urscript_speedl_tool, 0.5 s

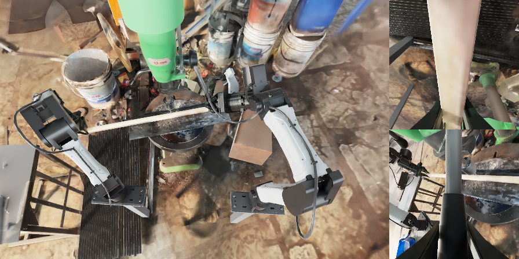R 57 608 436, -75 58 31, 66 60 46, 27. L -510 880 478, 19 98 1, -23 3 97, 19. Camera 901, 0 88 48, 100 0 0

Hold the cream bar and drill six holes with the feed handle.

speedl(in_tool([-0.001, 0.001, 0.000, 0.00, 0.01, -0.01]), a=5) # right
rq_move(255) # right
speedl(in_tool([0.035, 0.002, -0.005, 0.00, 0.00, 0.00]), a=5) # left
rq_move(255) # left
